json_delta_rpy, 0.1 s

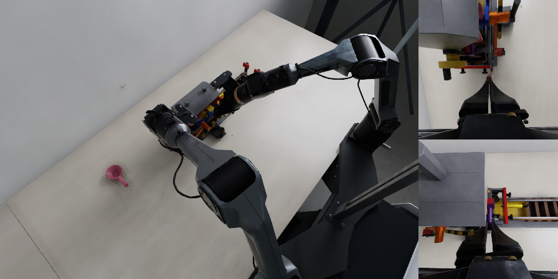R 436 -50 85, 52 0 -85, -5 -100 -3, 9. L 452 171 93, 14 -22 -97, -99 3 -14, 2. Camera 103 413 797, 34 -40 -85, -76 -65 0

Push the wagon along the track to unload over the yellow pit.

{"right": {"position": {"x": 0.3, "y": -1.6, "z": -0.2}, "rotation": {"roll": 0.0, "pitch": 0.0, "yaw": -0.3}, "grip": 0.00}, "left": {"position": {"x": -0.5, "y": 4.7, "z": 3.7}}}
